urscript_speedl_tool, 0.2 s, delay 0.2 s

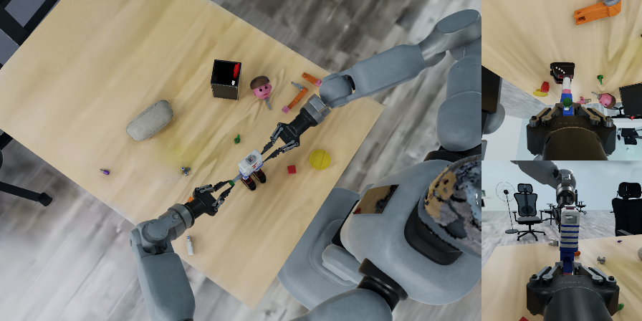R 51 1230 291, -74 27 -61, -64 0 77, 18. L -51 1224 206, 64 53 55, -66 3 75, 19. Camera 1356, -1 97 22, 100 1 0

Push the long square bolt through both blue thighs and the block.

speedl(in_tool([-0.002, 0.001, -0.002, 0.00, 0.00, 0.00]), a=5) # right
rq_move(208) # right
speedl(in_tool([0.011, 0.003, -0.018, 0.00, 0.00, 0.00]), a=5) # left
rq_move(255) # left
